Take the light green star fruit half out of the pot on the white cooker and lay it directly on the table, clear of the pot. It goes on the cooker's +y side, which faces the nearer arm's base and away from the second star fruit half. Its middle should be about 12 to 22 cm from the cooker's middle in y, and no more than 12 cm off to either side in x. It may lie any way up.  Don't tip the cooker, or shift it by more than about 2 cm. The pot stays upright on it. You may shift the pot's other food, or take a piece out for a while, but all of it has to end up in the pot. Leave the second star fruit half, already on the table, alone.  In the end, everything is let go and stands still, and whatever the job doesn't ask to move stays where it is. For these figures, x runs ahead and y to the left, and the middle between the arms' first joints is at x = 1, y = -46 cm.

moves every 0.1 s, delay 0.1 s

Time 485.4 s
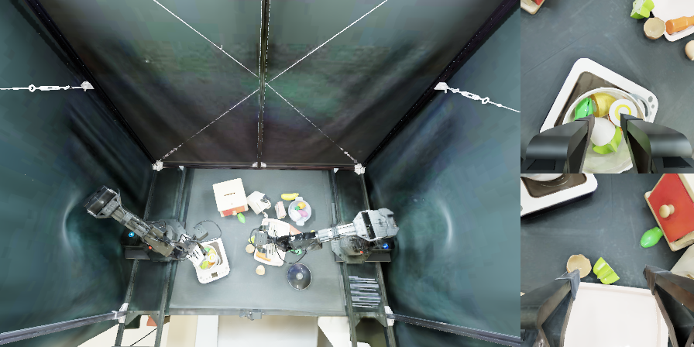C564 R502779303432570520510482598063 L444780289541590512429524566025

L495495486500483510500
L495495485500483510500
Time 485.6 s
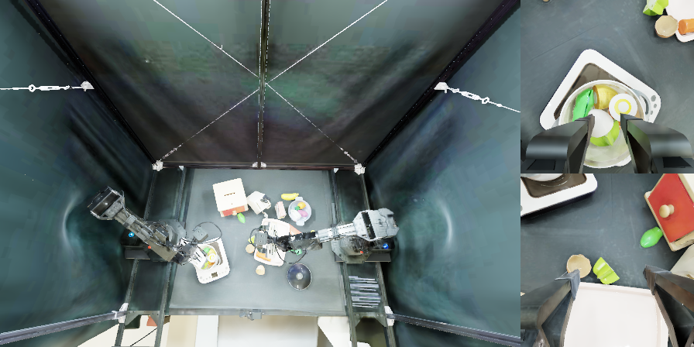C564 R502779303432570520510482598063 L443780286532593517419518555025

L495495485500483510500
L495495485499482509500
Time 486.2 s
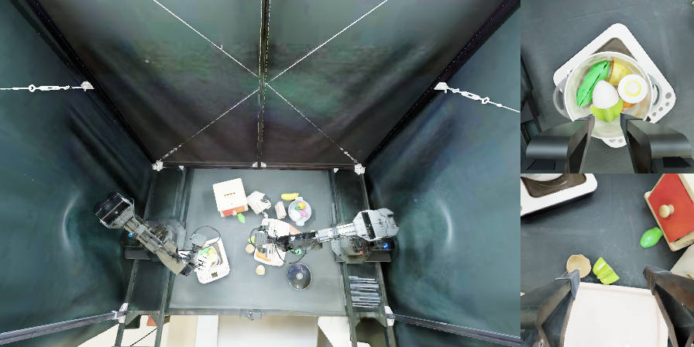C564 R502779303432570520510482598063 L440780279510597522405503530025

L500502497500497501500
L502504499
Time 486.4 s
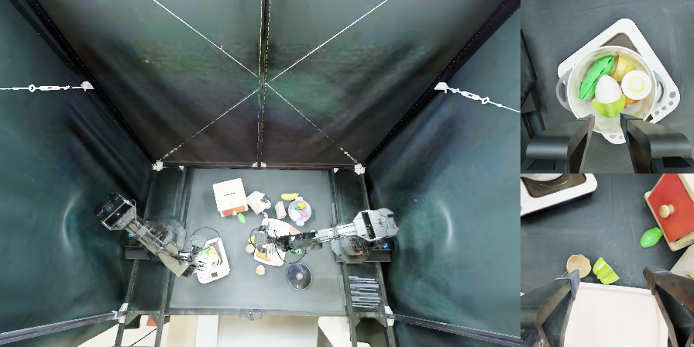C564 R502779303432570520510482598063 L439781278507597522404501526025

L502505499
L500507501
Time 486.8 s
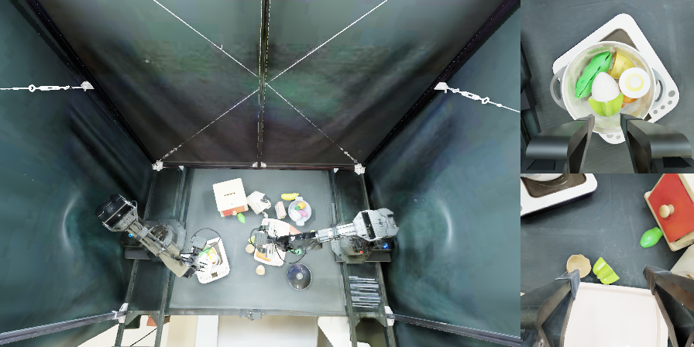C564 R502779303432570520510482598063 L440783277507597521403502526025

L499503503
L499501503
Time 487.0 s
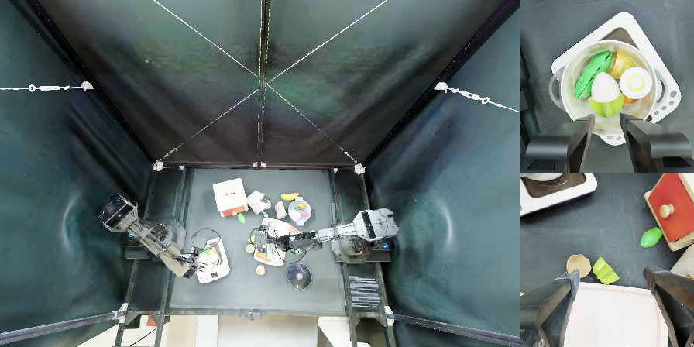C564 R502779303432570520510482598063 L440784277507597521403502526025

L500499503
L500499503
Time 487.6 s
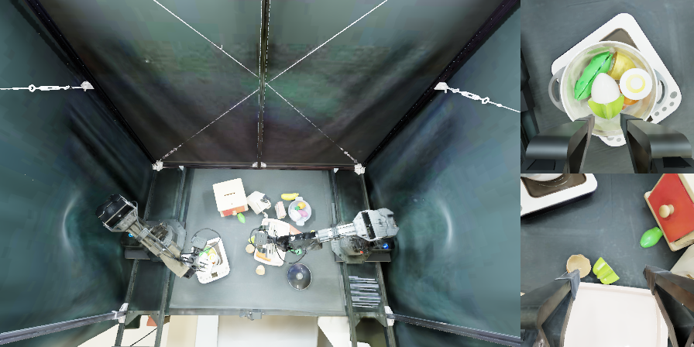C564 R502779303432570520510482598063 L440784277507597522403502526025

hold
hold
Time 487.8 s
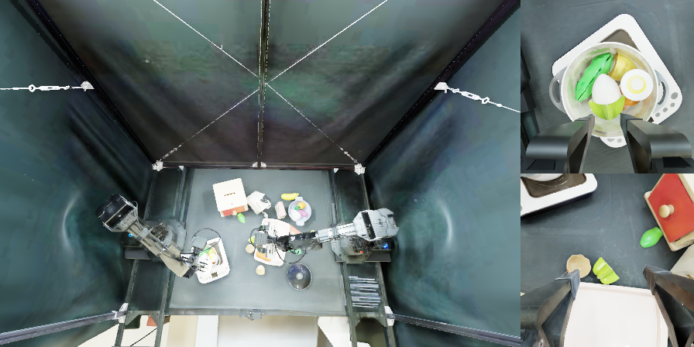C564 R502779303432570520510482598063 L439784278507597522403501526025

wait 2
L501502500
L501505500
L501506500
L501508500
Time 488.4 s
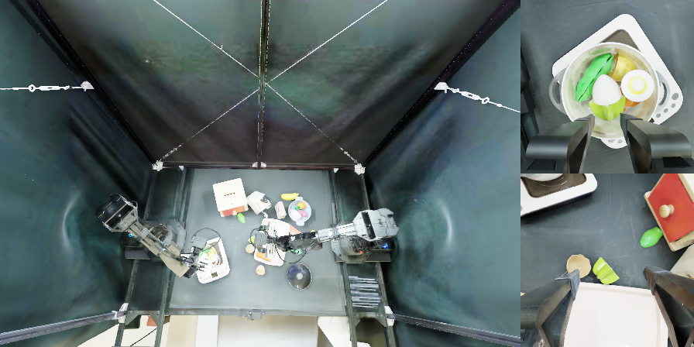C564 R502779303432570520510482598063 L440785278508597522403502526025

L500509500
L500509500
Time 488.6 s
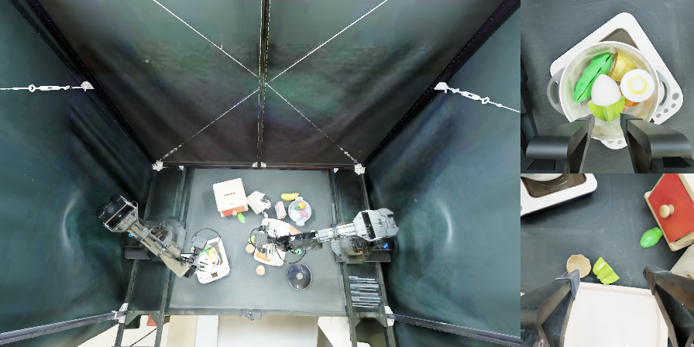C564 R502779303432570520510482598063 L440786278508597522403502526025

L500509500
L500510500
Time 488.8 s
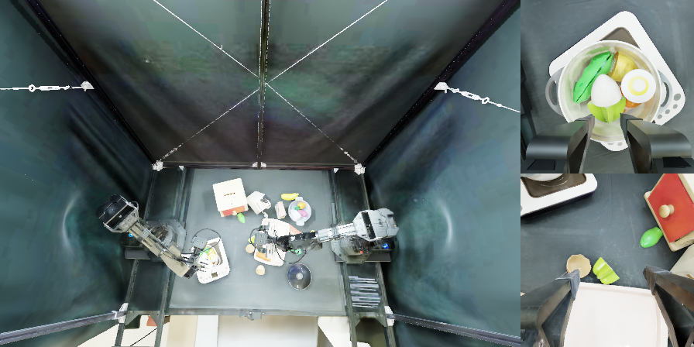C564 R502779303432570520510482598063 L440787278508597522403502526025

L500510500
L500510500
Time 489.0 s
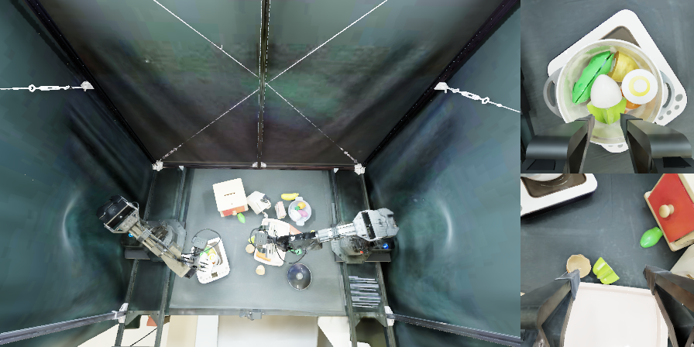C564 R502779303432570520510482598063 L440789278508597522403502526025

L500510500
L500509501
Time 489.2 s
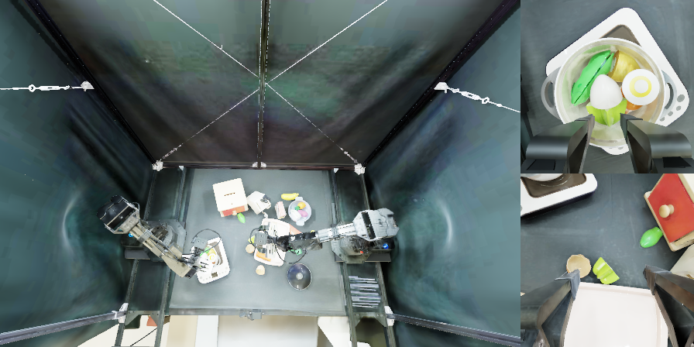C564 R502779303432570520510482598063 L440790277508597522403502526025

L500508500
L500508500
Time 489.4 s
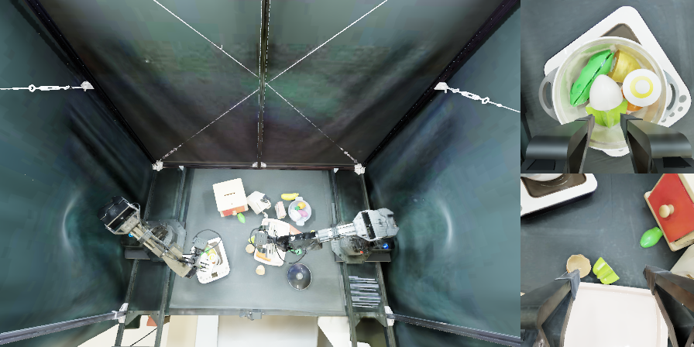C564 R502779303432570520510482598063 L440791277508597522403502526025

L500509500
L500509500
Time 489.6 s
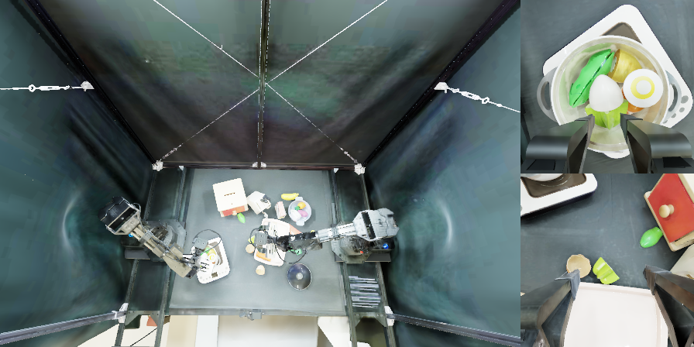C564 R502779303432570520510482598063 L440792277508597522403502526025

L500509500
L500509500
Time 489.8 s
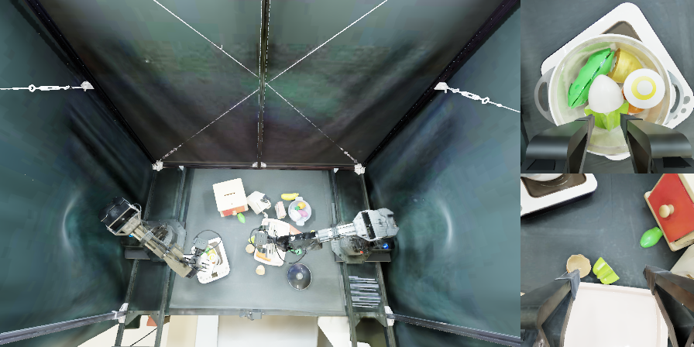C564 R502779303432570520510482598063 L440794277508597522403502526025

L500509500
L499510501
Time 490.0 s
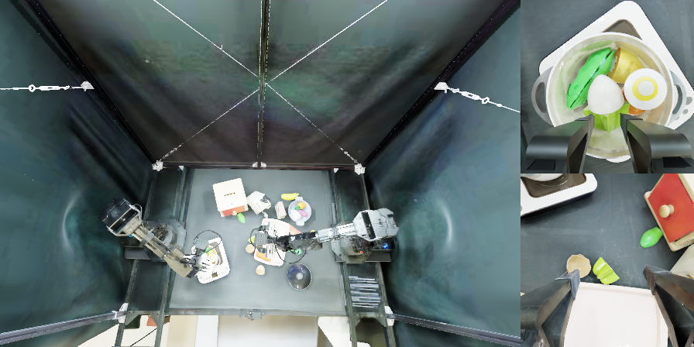C564 R502779303432570520510482598063 L440795277508597522403502526025

L500509501
L500509500
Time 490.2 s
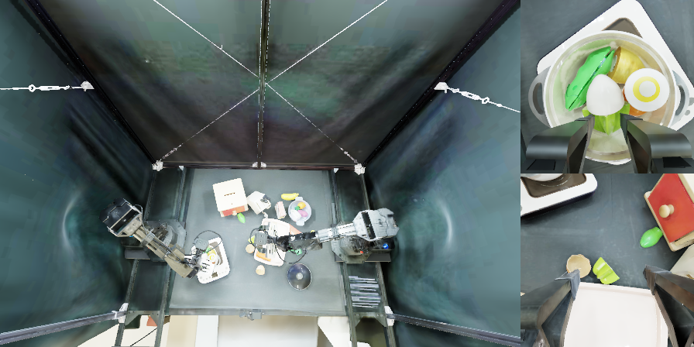C564 R502779303432570520510482598063 L440796277508597522403502526025

L500509501
L500500500500500500500
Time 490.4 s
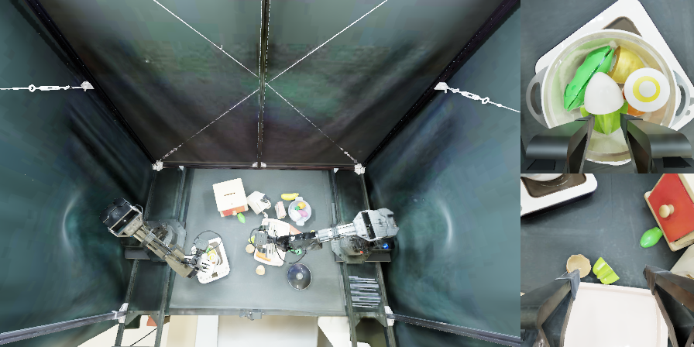C564 R502779303432570520510482598063 L440796277509597521403503526025

L500500500
hold
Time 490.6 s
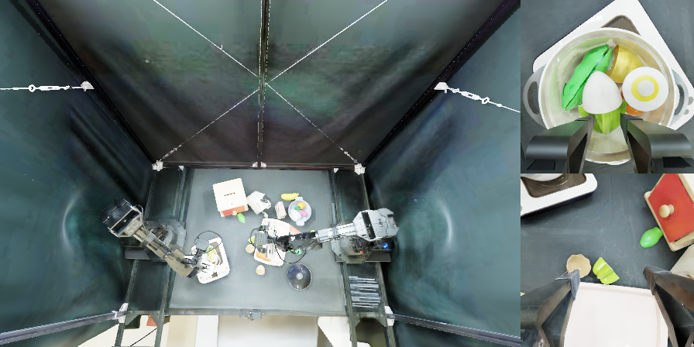C564 R502779303432570520510482598063 L440797277509597521403503526025

hold
hold
L499502501500500500483
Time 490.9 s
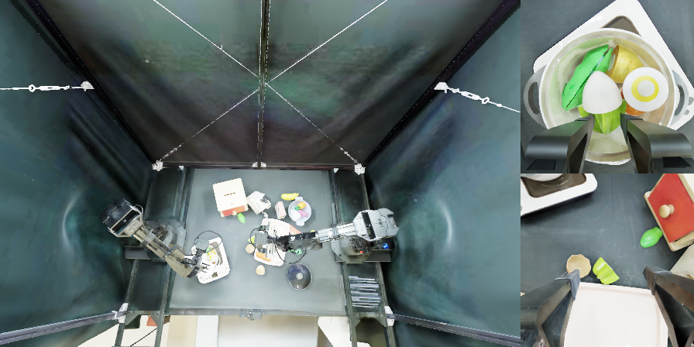C564 R502779303432570520510482598063 L440797277509597521403503526025

L499502501500500500483
L499502500500500501489
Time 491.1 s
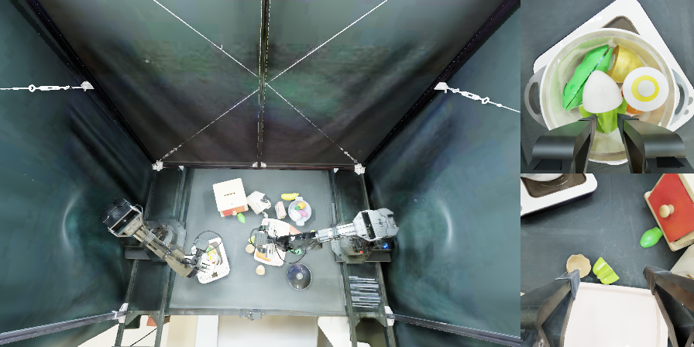C564 R502779303432570520510482598063 L440796277509597521404503526013

hold
hold
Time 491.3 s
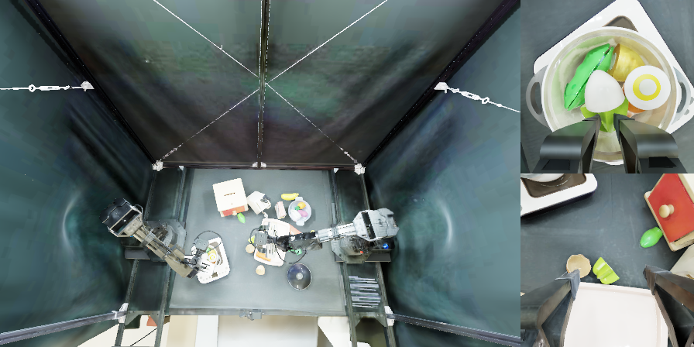C564 R502779303432570520510482598063 L440796277509597521404503526012

hold
L500501500500500500505
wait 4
L500498500
L499495499
L500488498
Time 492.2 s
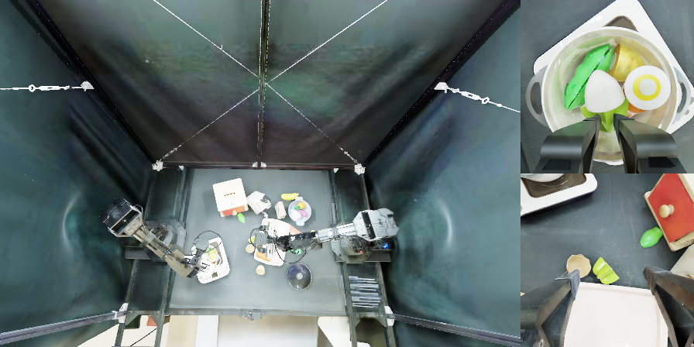C564 R502779303432570520510482598063 L440796277509597521404503526012

L501483497
L503475494
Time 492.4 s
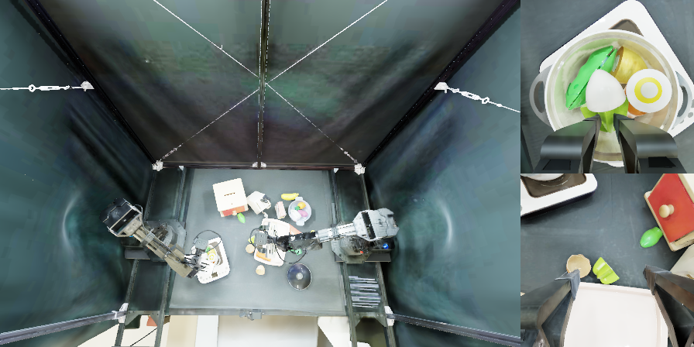C564 R502779303432570520510482598063 L439795278507597523403501525012

L504471493
L504467492
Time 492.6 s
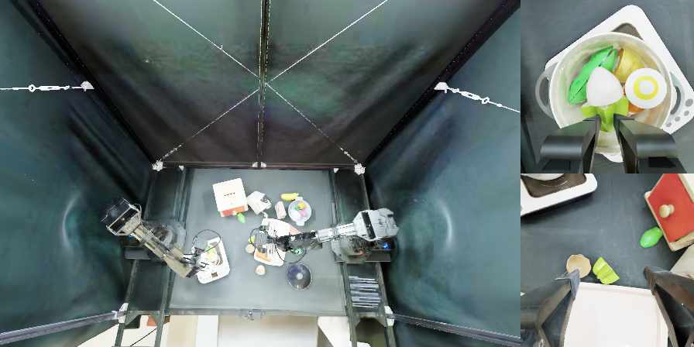C564 R502779303432570520510482598063 L439791278507597523403501525012

L503465491
L503468491
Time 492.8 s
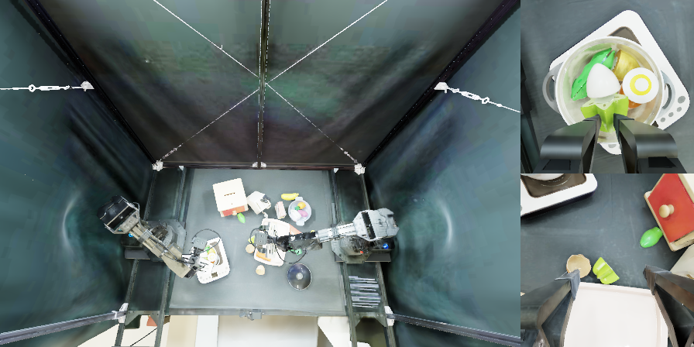C564 R502779303432570520510482598063 L439787278507597523403501525012

L503472492
L503480492
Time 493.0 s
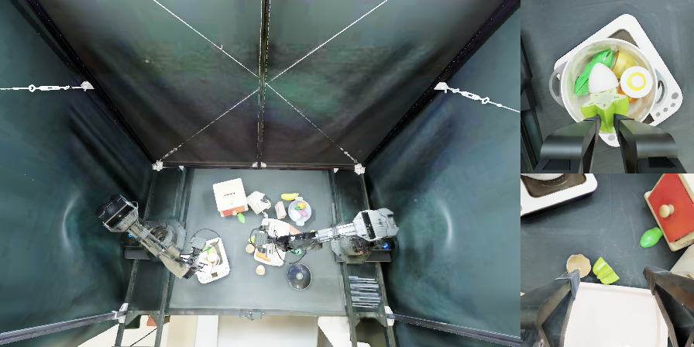C564 R502779303432570520510482598063 L439782277507597523403501525012

L503488493
L503492494
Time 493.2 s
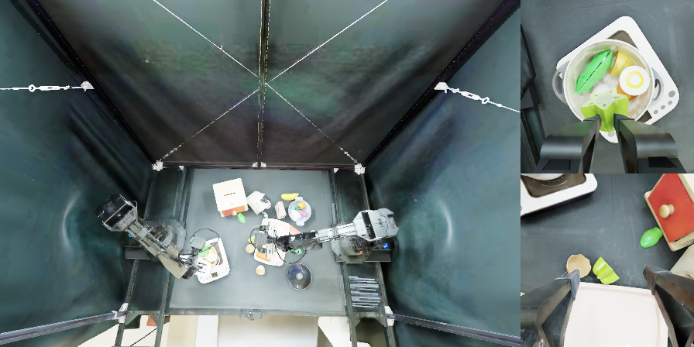C564 R502779303432570520510482598063 L439781277507597523403501525012

L503493495
L503493495
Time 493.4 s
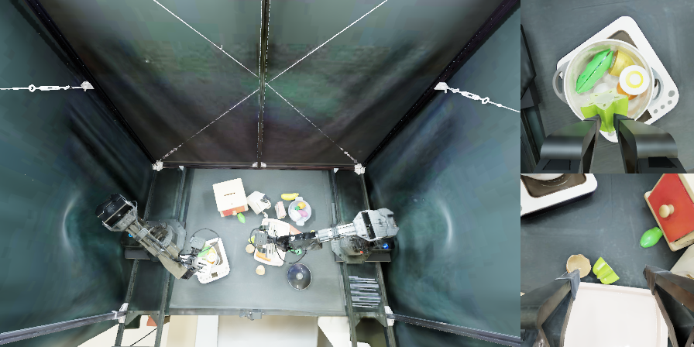C564 R502779303432570520510482598063 L439781277507597523403501525012

L503494495
L503495496
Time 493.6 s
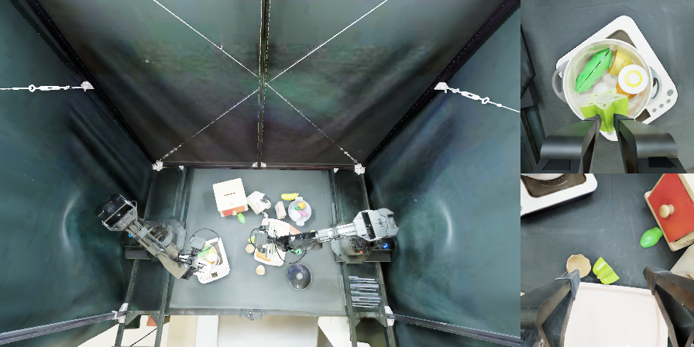C564 R502779303432570520510482598063 L439780276508597522403502525012

L502497498
L501498498
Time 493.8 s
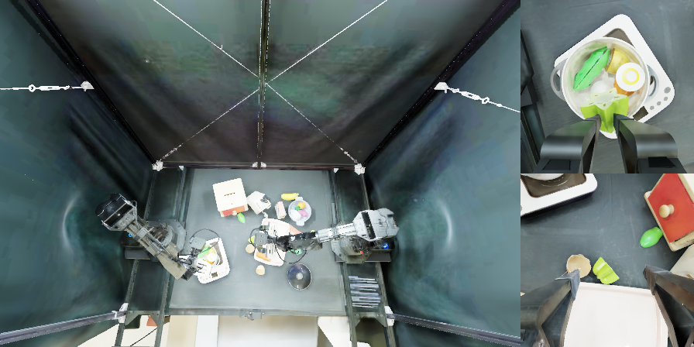C564 R502779303432570520510482598063 L440779275508597522403503526012

hold
hold
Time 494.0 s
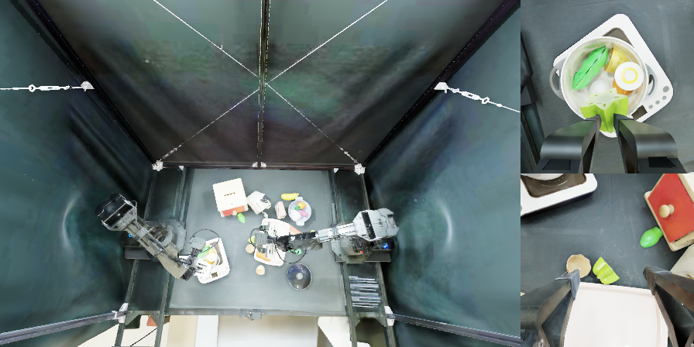C564 R502779303432570520510482598063 L440779275509597521403503526012

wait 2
L489500499500502501500
L478500497500504501500
L465502496501506501500
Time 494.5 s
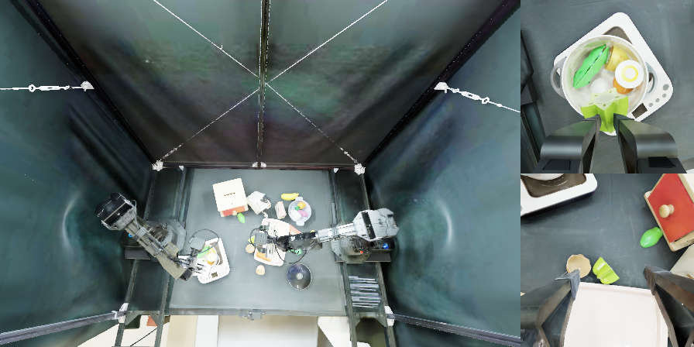C564 R502779303432570520510482598063 L438778274510597520404504528012

L458505497501507501500
L455506497501508502500
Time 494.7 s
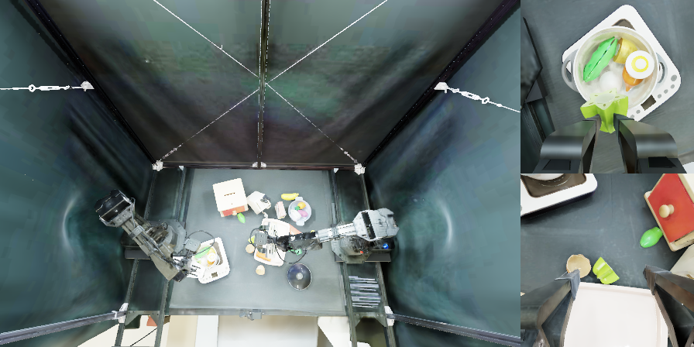C564 R502779303432570520510482598063 L431778273511597519406504533012

L458515499502508502500
L461524500503508502500
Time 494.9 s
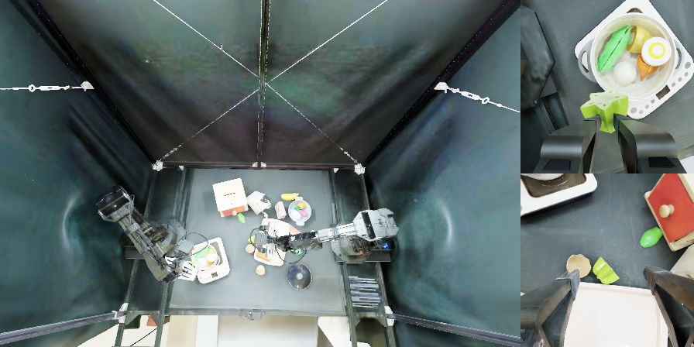C564 R502779303432570520510482598063 L426778272511598519407504536012

L464528500502508502500
L474536501502508502500
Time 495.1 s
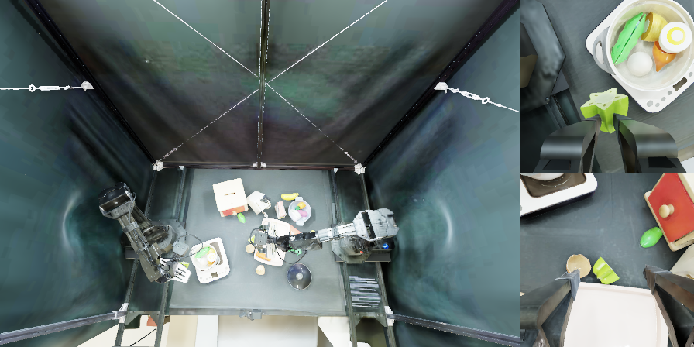C564 R502779303432570520510482598063 L418783271512598518410503542012

L484539503502507502500
L491539504502506502500
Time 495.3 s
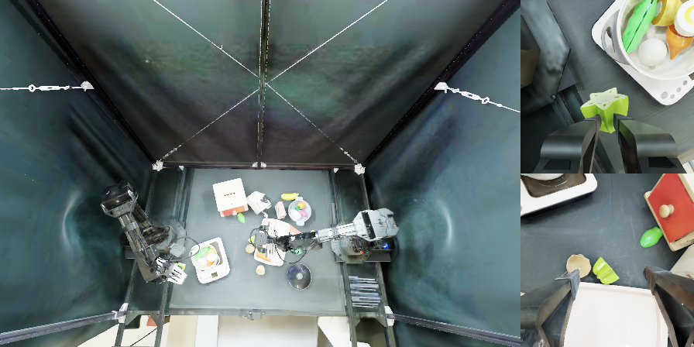C564 R502779303432570520510482598063 L415788270512598517412503547012

L494534506503504501500
L496528505503502501500
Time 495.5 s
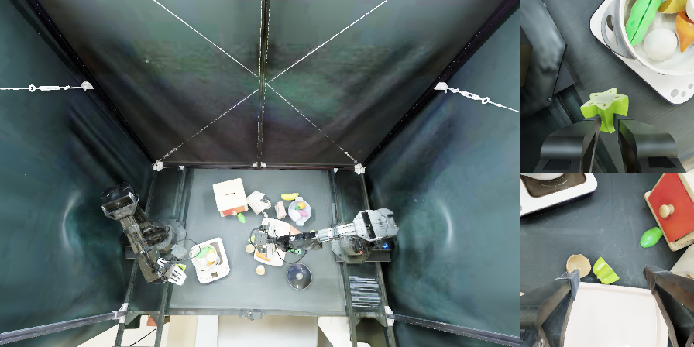C564 R502779303432570520510482598063 L414794270512598517413503550012

L497524506503501501500
L497521507
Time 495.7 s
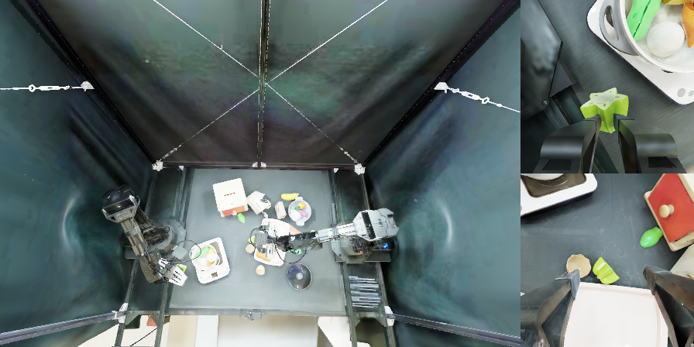C564 R502779303432570520510482598063 L414796269513598517414502551012

L497518507
L497516507
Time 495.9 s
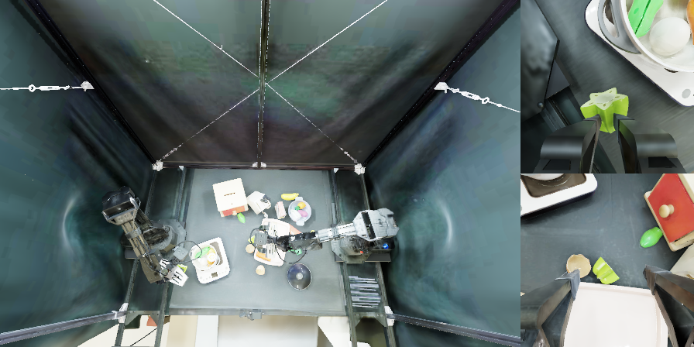C564 R502779303432570520510482598063 L414799269513598517414502551012

L497514507
L497514507
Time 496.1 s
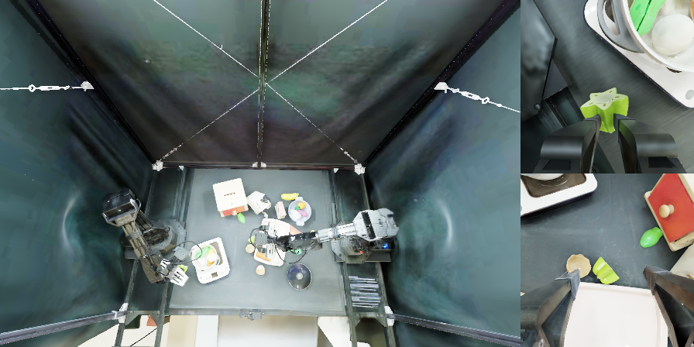C564 R502779303432570520510482598063 L414801269513598517414502551012

L497514508
L497514508
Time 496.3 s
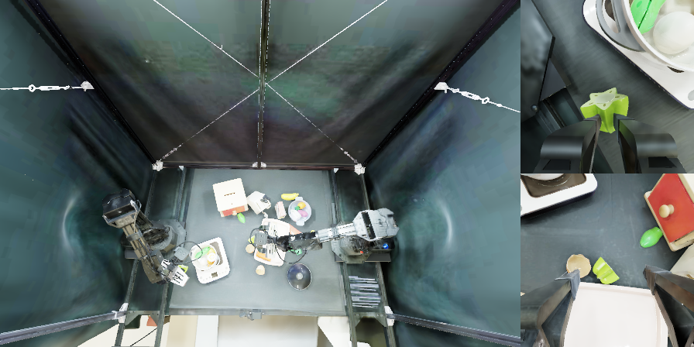C564 R502779303432570520510482598063 L414803269513598517414502551012

L497510507
L496508508503499501500
